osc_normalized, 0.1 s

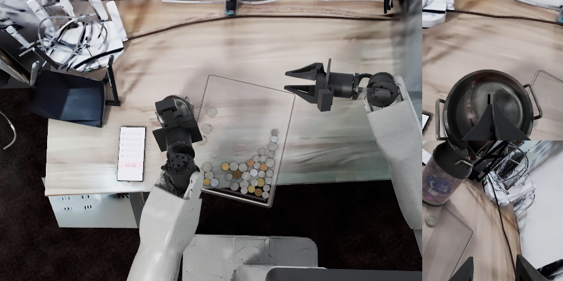R 561 -31 205, 14 97 -22, 75 4 66, 34. L 487 243 168, 78 16 -60, 28 -95 11, 1. Camera 211 143 1244, 19 1 -98, 3 -100 0

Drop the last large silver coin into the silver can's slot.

[0.000, 0.000, 0.000, 0.000, 0.000, 0.000, 0.25, 0.000, 0.000, 0.000, 0.001, 0.013, -0.001, 0.66]
